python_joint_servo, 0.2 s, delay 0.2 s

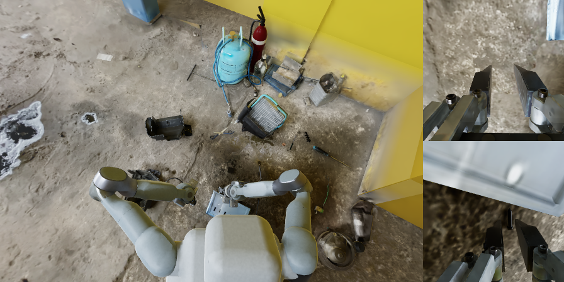R joints -3 73 -100 76 -44 -9 -21, 373 19 16, 25 35 -90, -7 94 34, 16. L joints -21 -42 106 -117 -123 23 -44, 258 197 173, 0 1 -100, -44 -90 -1, 23. Camera 53 53 1548, 40 2 -92, 2 -100 -1
right.servo_j([-0.060, 1.276, -1.744, 1.322, -0.761, -0.152, -0.359])
right.gripper.move(0.016)
left.servo_j([-0.359, -0.729, 1.857, -2.036, -2.150, 0.397, -0.773])
left.gripper.move(0.023)

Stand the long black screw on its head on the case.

right.servo_j([-0.091, 1.271, -1.705, 1.305, -0.798, -0.133, -0.371])
right.gripper.move(0.015)
